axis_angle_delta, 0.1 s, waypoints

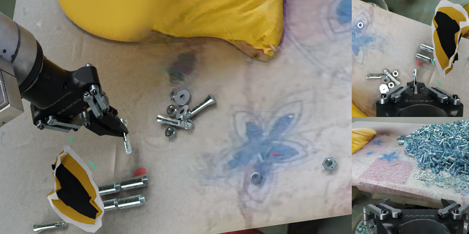R 297 -330 111, 78 23 -58, 26 -96 -3, 103. L 520 291 43, 3 -1 -100, -32 95 -2, 7. Camera 109 -233 710, 46 49 -74, 4 -84 -54

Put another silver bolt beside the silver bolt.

left position: -1.1 2.9 0.0; rotation: 0.01 0.03 1.00 14.5; gripper: 0.2
